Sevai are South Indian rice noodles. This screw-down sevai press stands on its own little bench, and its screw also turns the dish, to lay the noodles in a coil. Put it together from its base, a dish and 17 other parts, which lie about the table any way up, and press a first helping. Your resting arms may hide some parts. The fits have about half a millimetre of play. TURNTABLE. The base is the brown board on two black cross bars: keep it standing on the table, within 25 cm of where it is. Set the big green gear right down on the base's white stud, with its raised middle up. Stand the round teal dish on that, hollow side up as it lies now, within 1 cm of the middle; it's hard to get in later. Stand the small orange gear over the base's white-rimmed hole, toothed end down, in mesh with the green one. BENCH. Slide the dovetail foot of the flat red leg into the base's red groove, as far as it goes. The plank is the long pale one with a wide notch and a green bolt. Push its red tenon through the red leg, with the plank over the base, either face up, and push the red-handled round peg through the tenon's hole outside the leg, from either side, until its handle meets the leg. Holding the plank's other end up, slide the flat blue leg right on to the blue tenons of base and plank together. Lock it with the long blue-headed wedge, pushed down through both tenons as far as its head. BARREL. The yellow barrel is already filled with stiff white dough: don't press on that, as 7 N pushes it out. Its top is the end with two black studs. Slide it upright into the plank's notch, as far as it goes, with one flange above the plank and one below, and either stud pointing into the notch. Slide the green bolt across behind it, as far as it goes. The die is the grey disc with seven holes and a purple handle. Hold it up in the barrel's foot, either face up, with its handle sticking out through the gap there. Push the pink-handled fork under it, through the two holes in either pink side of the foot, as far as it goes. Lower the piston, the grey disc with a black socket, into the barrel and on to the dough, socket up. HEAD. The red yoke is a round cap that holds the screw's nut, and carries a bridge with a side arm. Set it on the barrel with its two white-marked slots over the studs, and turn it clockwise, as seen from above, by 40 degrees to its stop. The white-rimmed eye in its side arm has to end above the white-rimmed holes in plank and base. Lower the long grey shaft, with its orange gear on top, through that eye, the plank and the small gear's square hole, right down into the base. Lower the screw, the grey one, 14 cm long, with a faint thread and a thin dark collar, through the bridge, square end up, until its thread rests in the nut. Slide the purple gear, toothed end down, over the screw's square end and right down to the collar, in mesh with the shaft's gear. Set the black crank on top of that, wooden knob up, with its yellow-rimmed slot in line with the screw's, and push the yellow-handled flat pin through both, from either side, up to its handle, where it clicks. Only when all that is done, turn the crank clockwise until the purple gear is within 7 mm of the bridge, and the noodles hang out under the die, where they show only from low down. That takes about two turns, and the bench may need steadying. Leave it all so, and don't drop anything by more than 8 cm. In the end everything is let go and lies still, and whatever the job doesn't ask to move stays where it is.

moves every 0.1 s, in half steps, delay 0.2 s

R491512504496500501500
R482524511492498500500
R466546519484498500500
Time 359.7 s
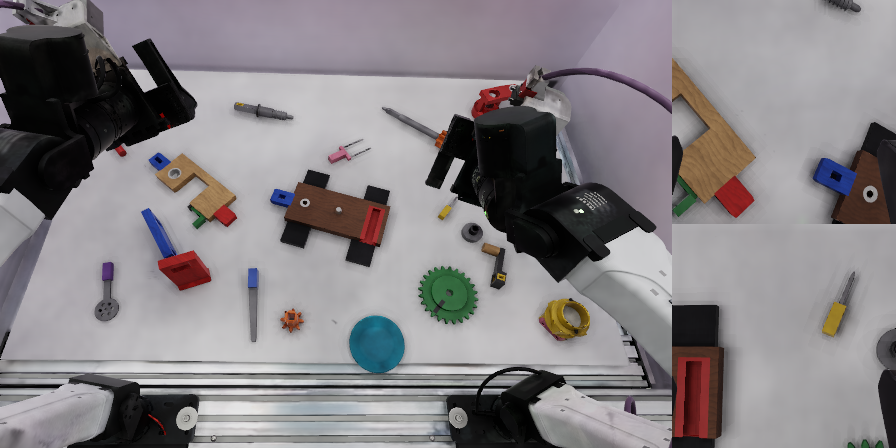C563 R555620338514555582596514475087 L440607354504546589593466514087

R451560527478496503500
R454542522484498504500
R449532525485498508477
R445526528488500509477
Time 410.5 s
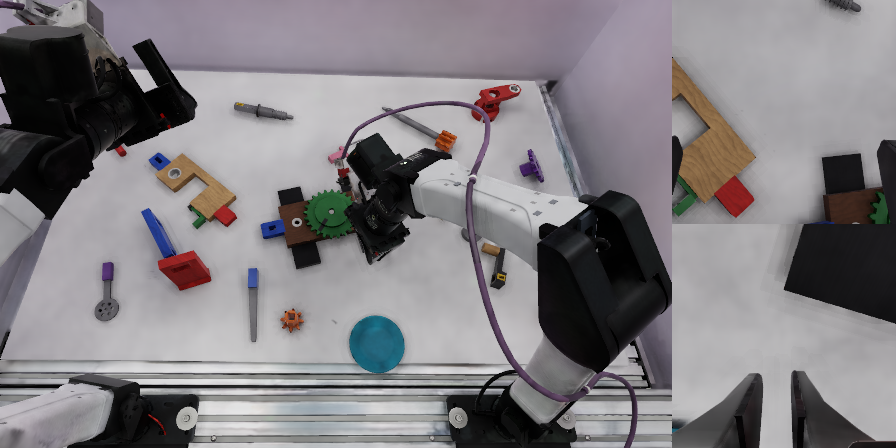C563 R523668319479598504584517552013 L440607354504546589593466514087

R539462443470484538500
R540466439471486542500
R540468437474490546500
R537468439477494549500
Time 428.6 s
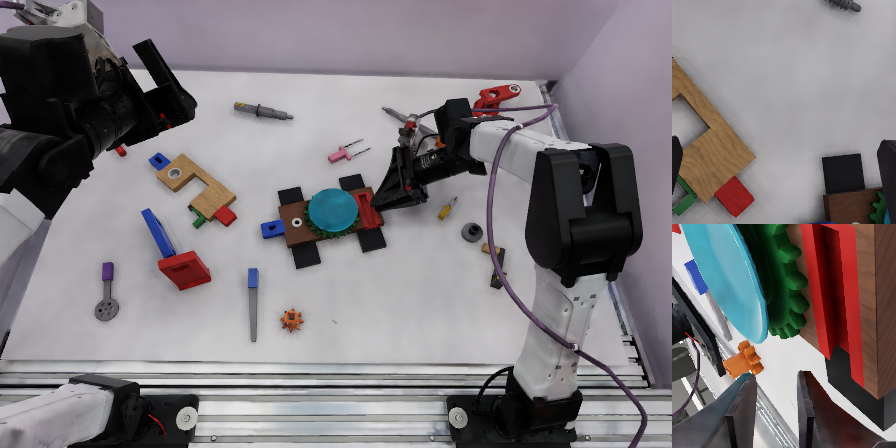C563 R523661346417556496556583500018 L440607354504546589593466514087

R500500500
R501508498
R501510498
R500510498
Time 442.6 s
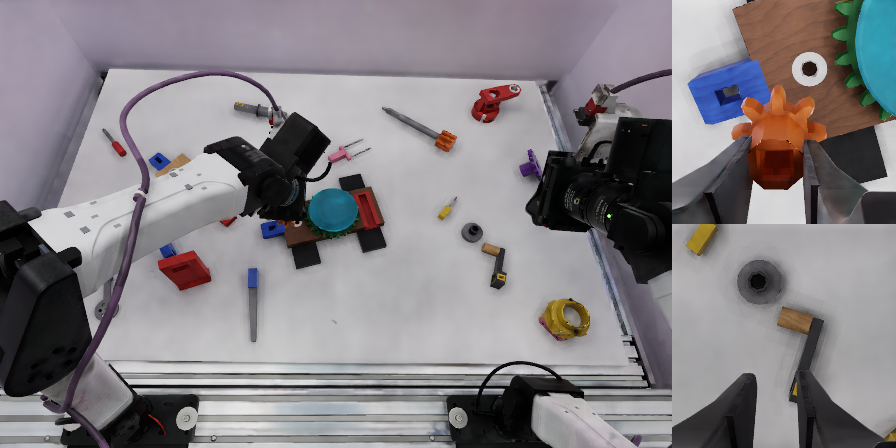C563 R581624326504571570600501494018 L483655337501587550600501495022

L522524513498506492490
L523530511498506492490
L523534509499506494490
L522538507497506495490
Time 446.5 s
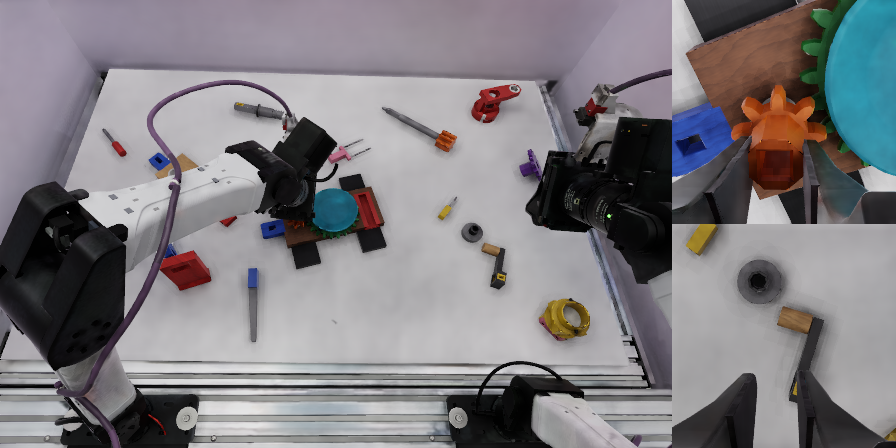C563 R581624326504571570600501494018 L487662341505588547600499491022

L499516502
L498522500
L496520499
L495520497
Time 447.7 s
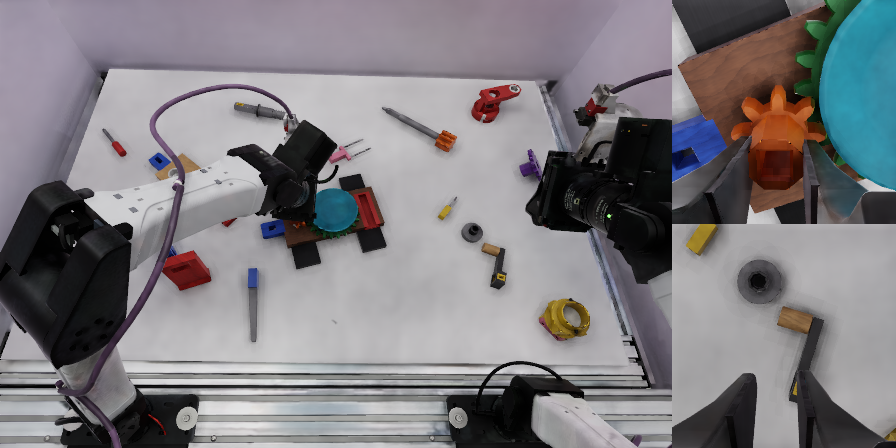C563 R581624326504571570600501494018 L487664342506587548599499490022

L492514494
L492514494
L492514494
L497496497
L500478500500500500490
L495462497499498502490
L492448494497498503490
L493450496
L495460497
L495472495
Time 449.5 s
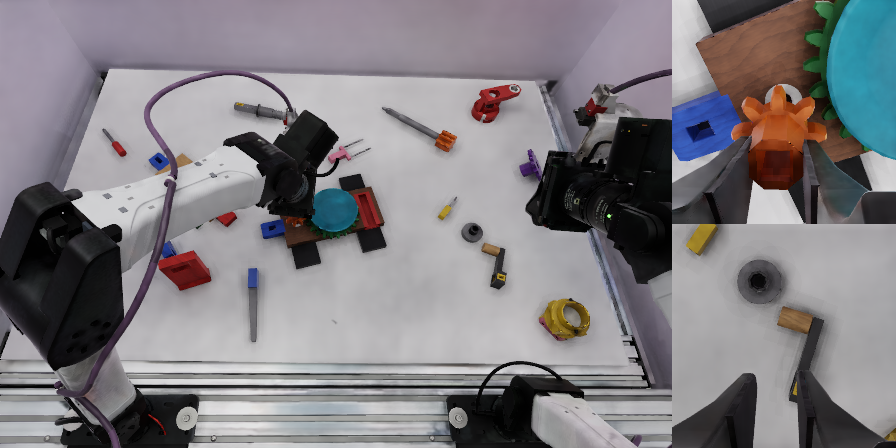C563 R581624326504571570600501494018 L486659340504589546599501490022

hold
L498506500
L498506500
L498506500
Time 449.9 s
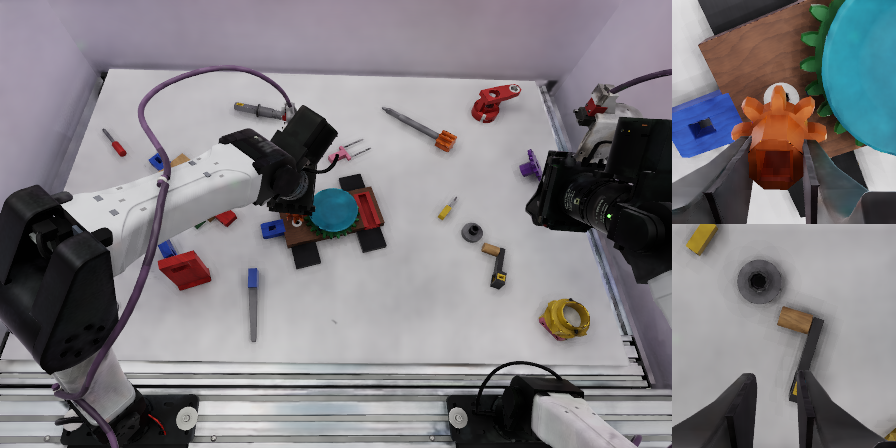C563 R581624326504571570600501494018 L486657341505588547600500490022

L498504500
L498504500
L498504500
L498504500
L498504500
L500504500
L500504500
L500504500
L500504500
L500504500
L500504500
L500504498
L500504498
L500504500
L500504500
hold
L500504498
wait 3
L500504498
L500510498
L500516500
L500516500
L502518500
L502520501
L502522501
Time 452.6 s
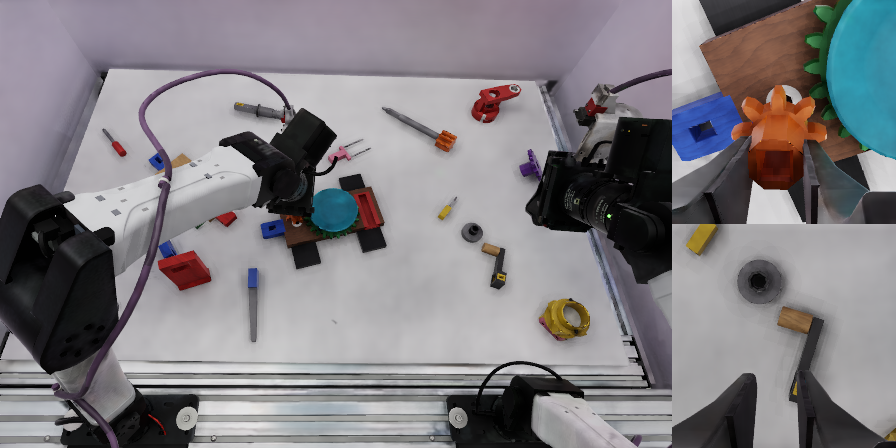C563 R581624326504571570600501494018 L486658341505588547600500491022

L502518501
L502516501
L500514500
L500512500
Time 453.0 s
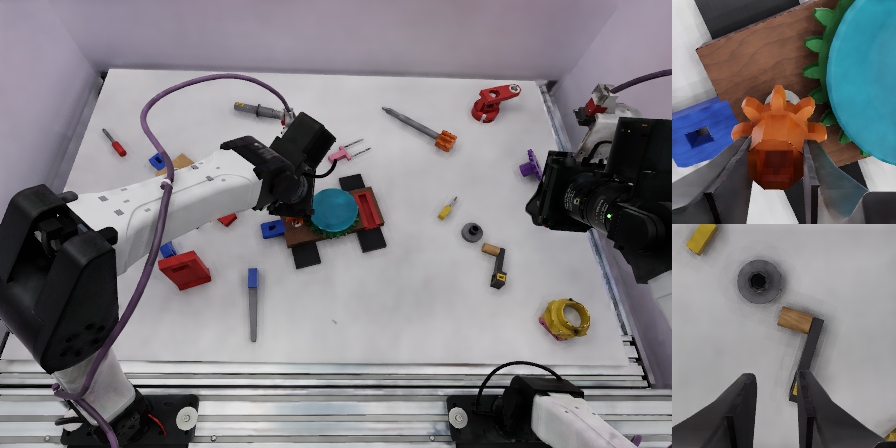C563 R581624326504571570600501494018 L486659341505588548600499491022

L500512498
L500512498
L500510498
L500508500
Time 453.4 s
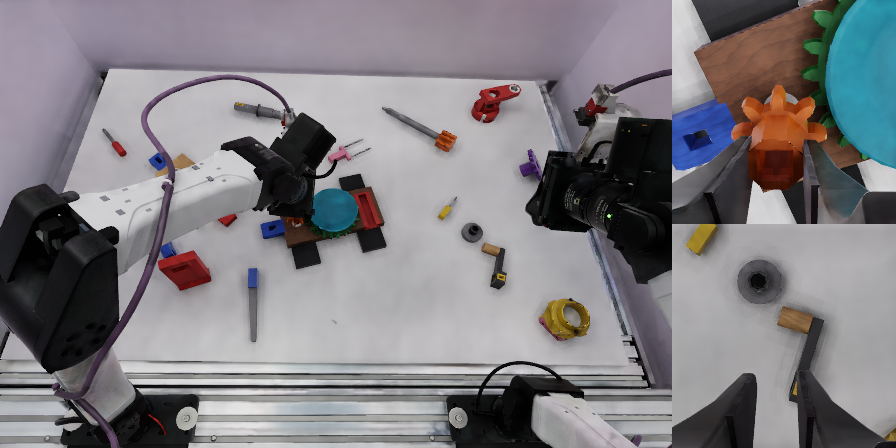C563 R581624326504571570600501494018 L486660341505588548600499491022

hold
hold
hold
hold
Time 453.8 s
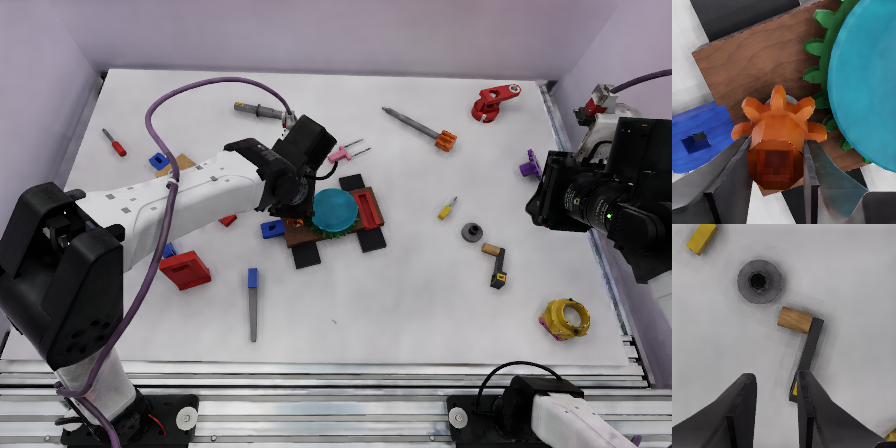C563 R581624326504571570600501494018 L486661341505588547600500491022

hold
L502502501
L502504501502500500490
L502508501
L502512500
L502514500
L502514501
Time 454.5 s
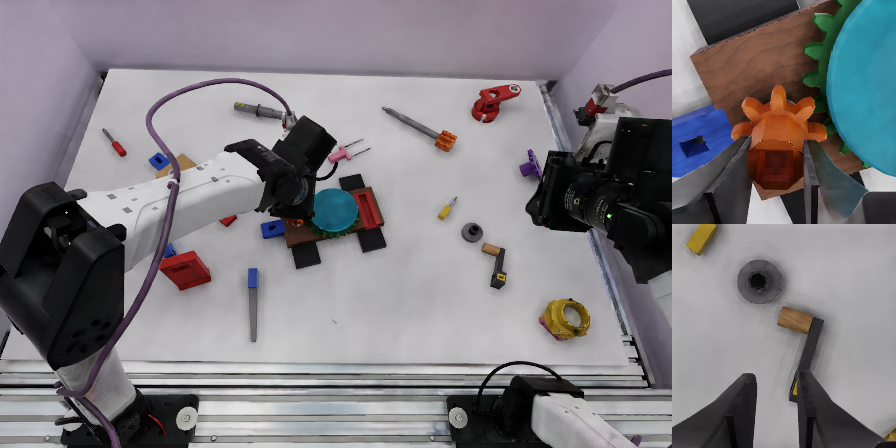C563 R581624326504571570600501494018 L486662341505588548600500491022

L500516500
L500518498499498502490
L499514496
L501508498
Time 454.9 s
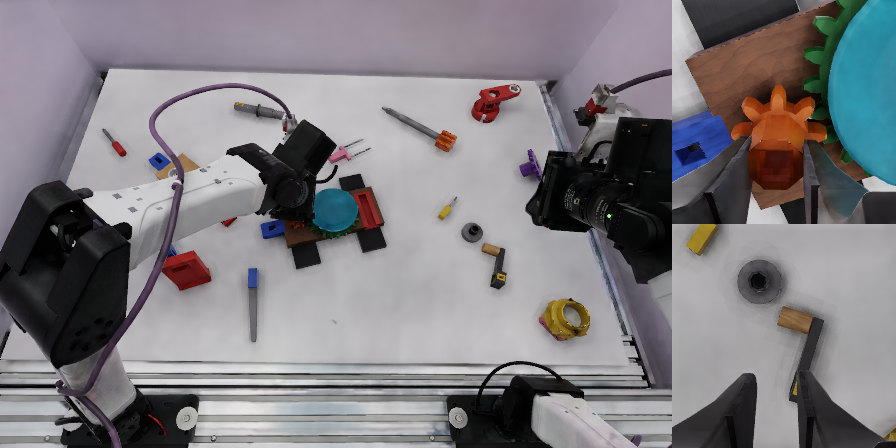C563 R581624326504571570600501494018 L486664341505588548600500491022

hold
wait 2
L500500500500500500514
L500500500500500500513
L500500500500500500512
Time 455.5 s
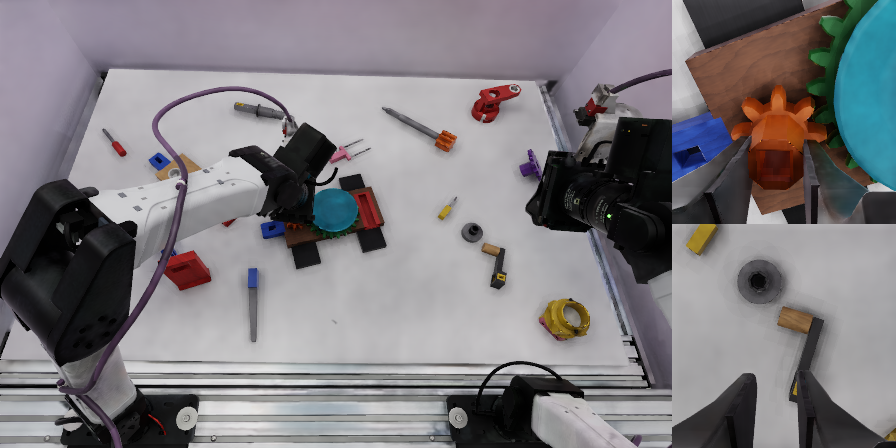C563 R581624326504571570600501494018 L486665341504588547600500492022

hold
L500486492
L498472484
L495454472
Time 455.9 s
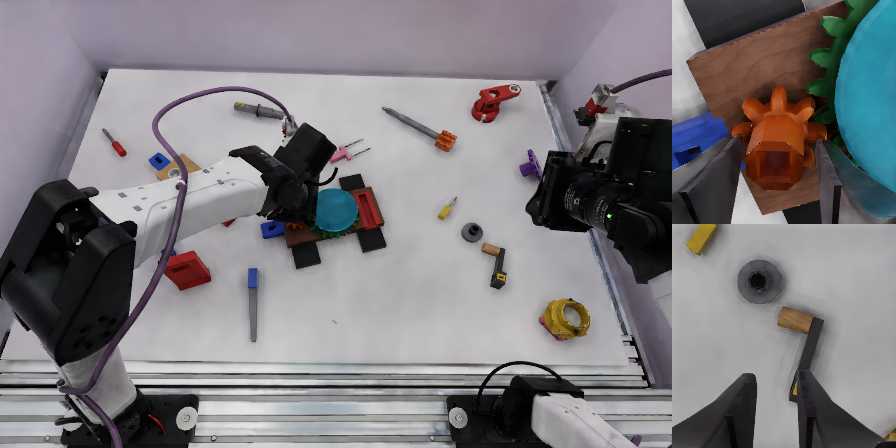C563 R581624326504571570600501494018 L486665341503588547600501492034

L493434463
L477420450501498498500
L461410442503496497500
L454422446503494497500
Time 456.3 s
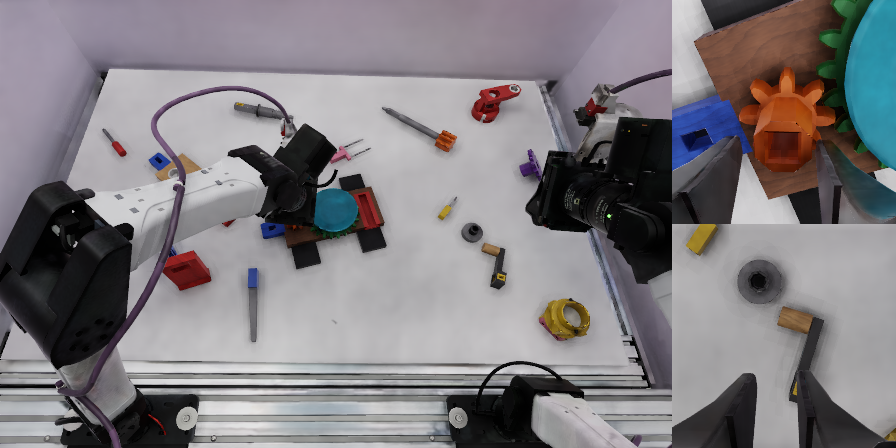C563 R581624326504571570600501494018 L485664338502589546600502493034

L441438438500492500540
L435452438498490500540
L426460434497488503531
L424458432498488500500
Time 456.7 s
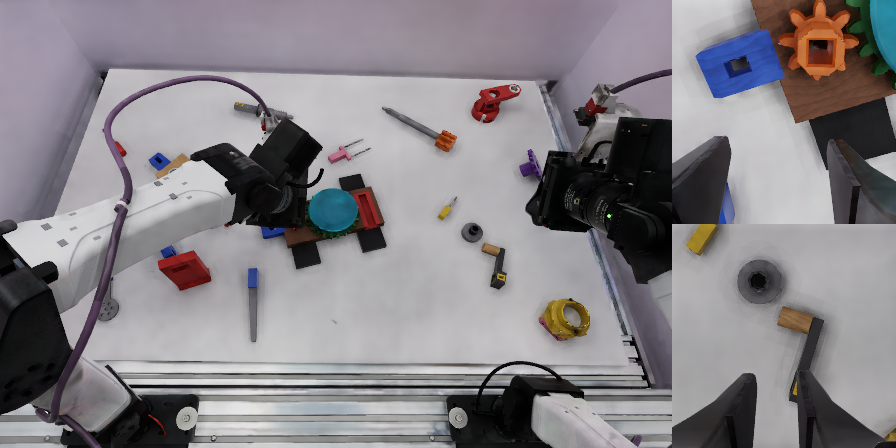C563 R581624326504571570600501494018 L480653332503588548600500495058

L422456435500486500500
L423462439500484500500
L421468437498482500500
L420476433498482500500
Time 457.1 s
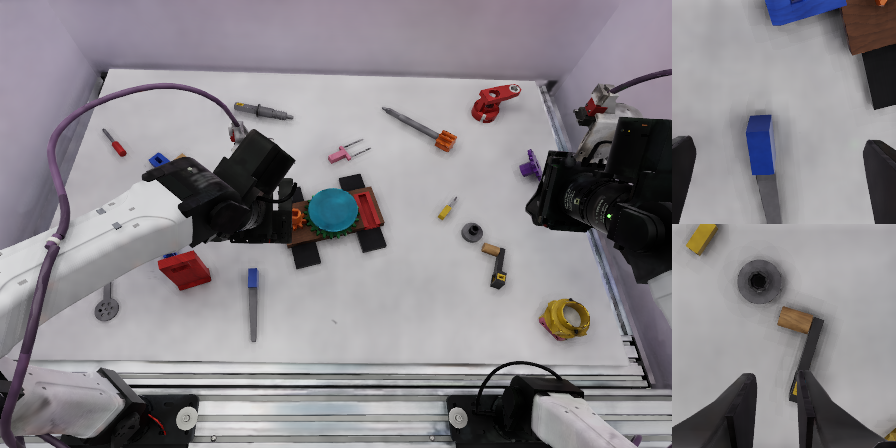C563 R581624326504571570600501494018 L470648323500588548600499500075

L430484441497484503500
L425492440497482503500
L424498441499480502500
L426506442497480503500
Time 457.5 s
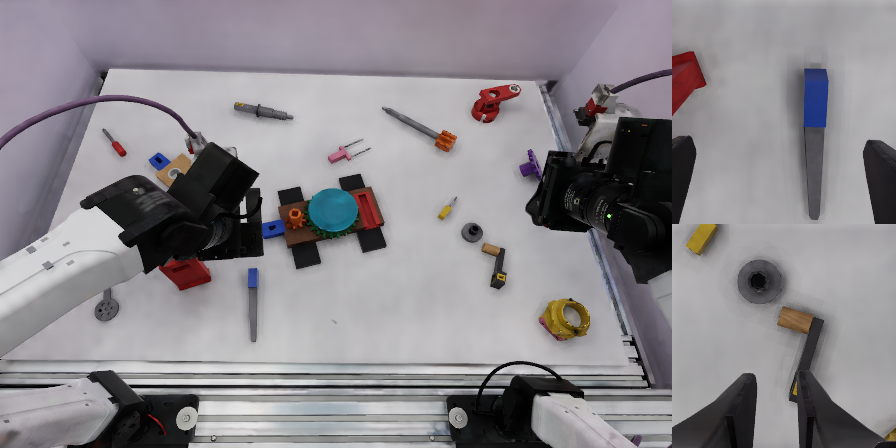C563 R581624326504571570600501494018 L461645315497587549600499508075

L423518445498476500500
L426528452500474500500
L436534458498476500500
L451538477500480500500
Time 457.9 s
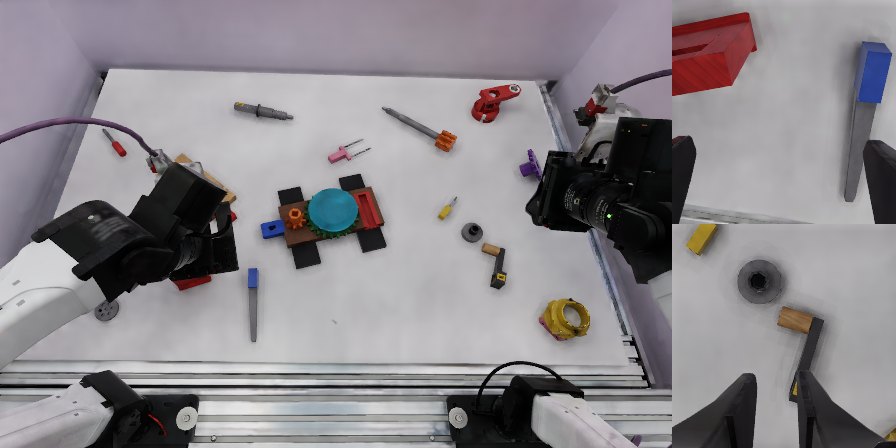C563 R581624326504571570600501494018 L450646307493587548598499518075

L468534496502484500500
L472540505502486500500
L480530509504488499500
L487524515506492499500
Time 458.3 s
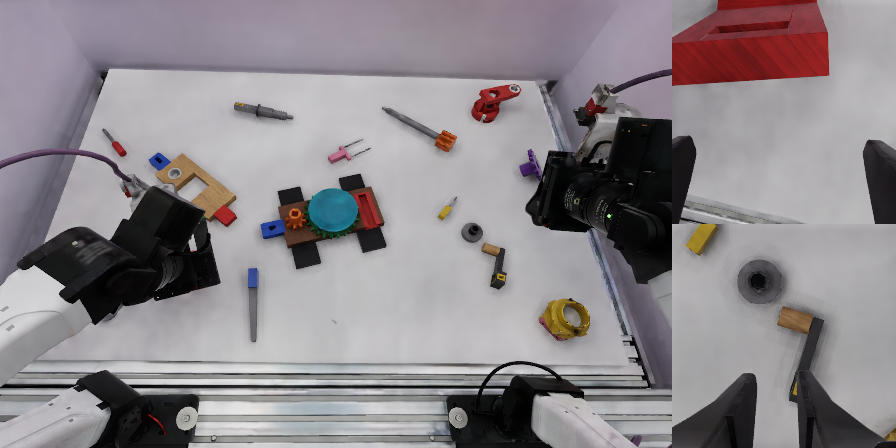C563 R581624326504571570600501494018 L443653303487588545596500528075

L494518516506496499500
L496518516
L495516514
L495516514
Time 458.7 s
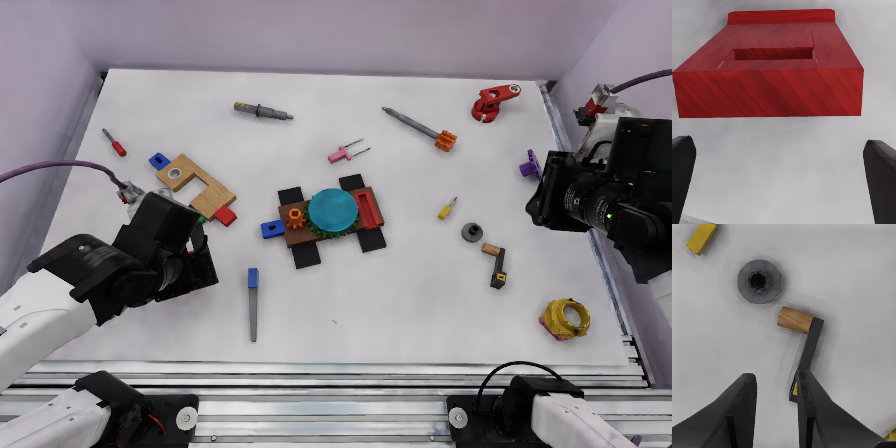C563 R581624326504571570600501494018 L441657304485588545595499532075

L495516512
L494514510
L495510505
L497504503
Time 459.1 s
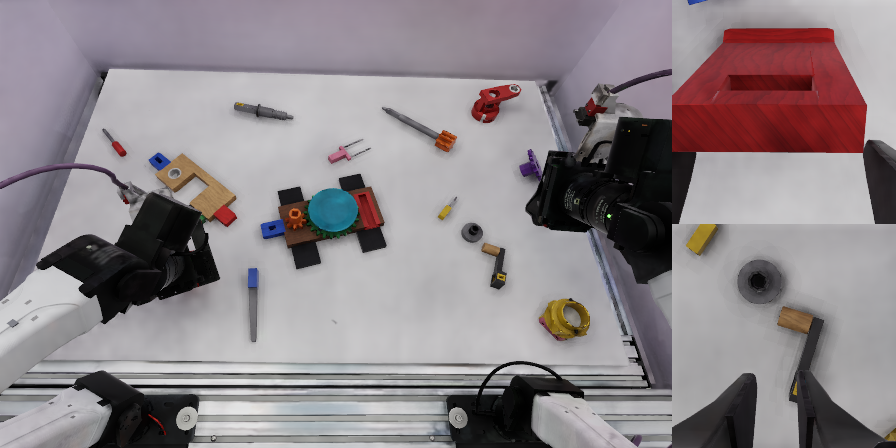C563 R581624326504571570600501494018 L440660306485587546594498534075

L498502500498506500500
L498502499499506502500
L497502497498506500500
L499502496498506500500
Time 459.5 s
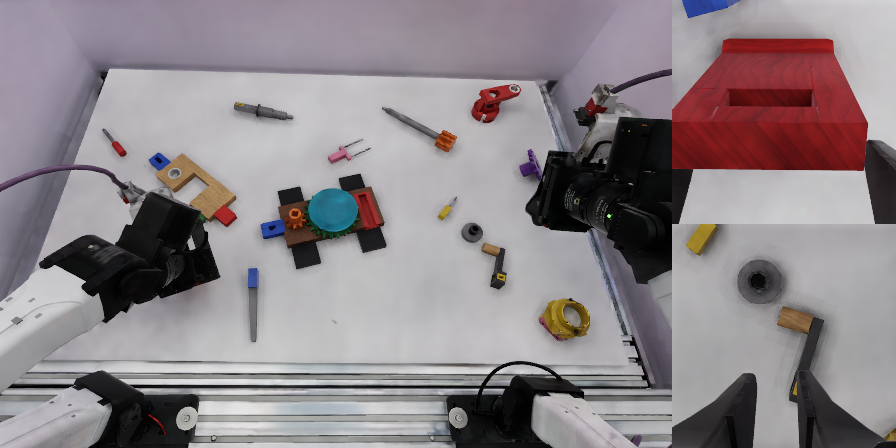C563 R581624326504571570600501494018 L440660307485587547594498535075

hold
hold
hold
hold
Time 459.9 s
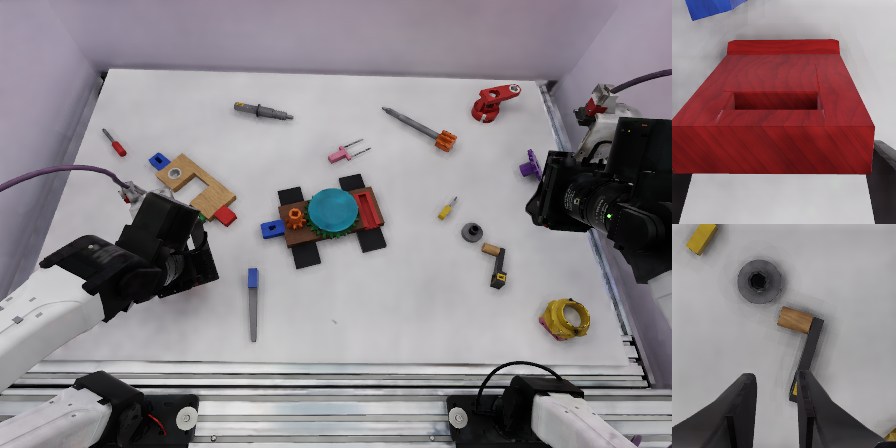C563 R581624326504571570600501494018 L439661307485587546594499533075

hold
hold
hold
hold
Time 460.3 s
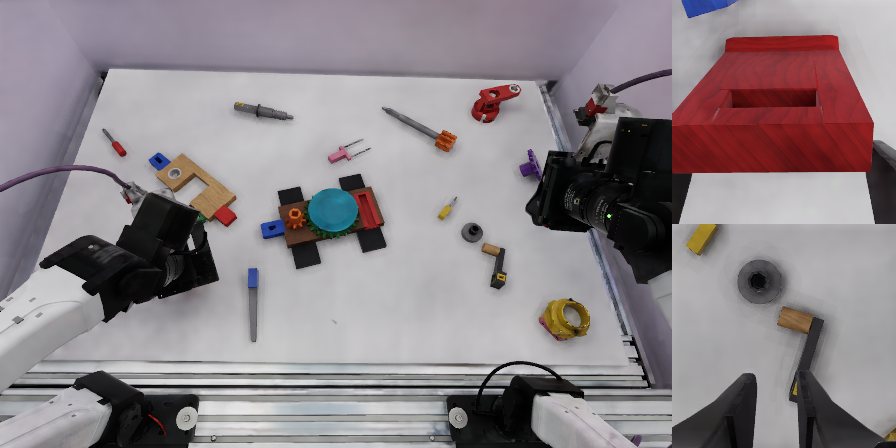C563 R581624326504571570600501494018 L440661307485588546595499532075

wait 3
L498508507500498500500
L495518514500496502500
L493528520
L495532522
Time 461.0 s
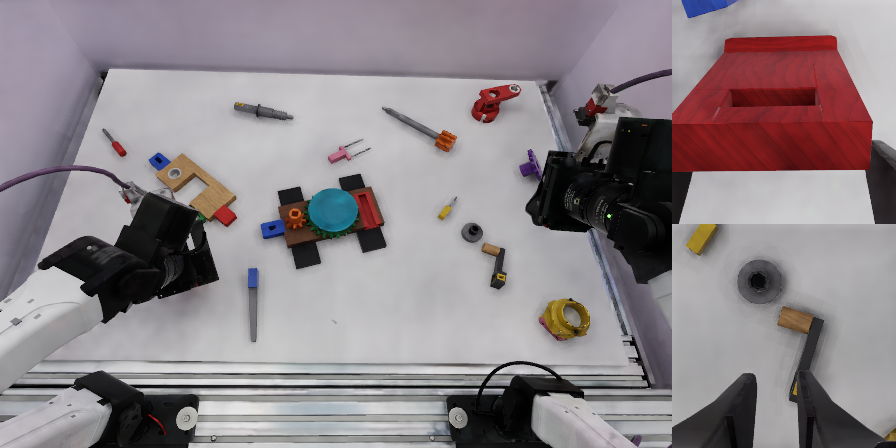C563 R581624326504571570600501494018 L440661307486587547595498532075

L495530522
L498520519
L500516518
L500516516
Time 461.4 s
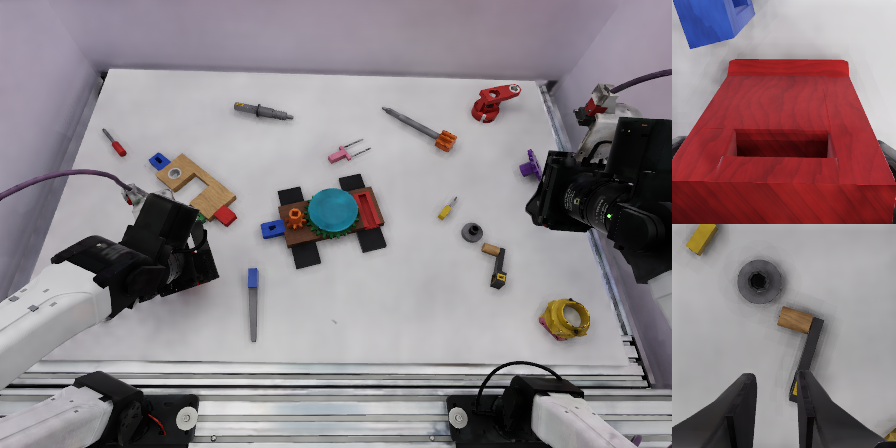C563 R581624326504571570600501494018 L438665309484588546594499535075

L499520515
L499522515
L501520512
L501514512
